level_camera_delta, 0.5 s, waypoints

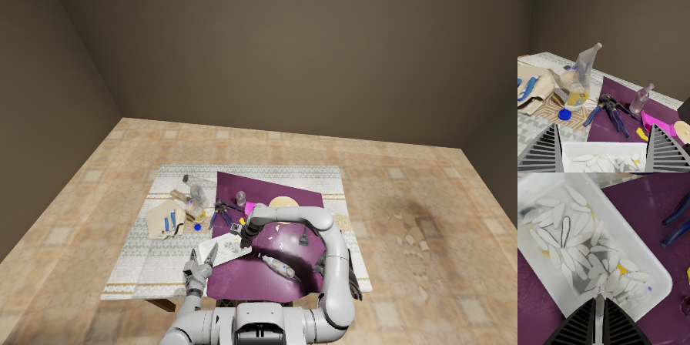R -59 1248 486, -20 98 5, 27 0 96, 11. L -239 1106 414, -2 36 93, 94 -32 14, 119. Camera 1289, 2 77 64, 100 -3 0

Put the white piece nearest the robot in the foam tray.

R496505499500498500513
